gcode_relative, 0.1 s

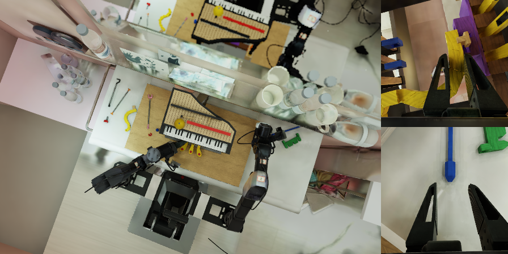R 502 -343 64, 41 -50 -76, -76 -65 2, 34. L 325 64 165, 71 -69 -14, 1 21 -98, 16. Camera 329 46 1296, 6 2 -100, 36 -93 0

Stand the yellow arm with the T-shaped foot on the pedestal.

T1 G91 G1 X0.3 Y-1.1 Z-1.3 A0.1 B-0.3 C-0.9 S33.9
T2 G91 G1 X0.0 Y0.0 Z0.0 A0.0 B0.0 C0.0 S0.8
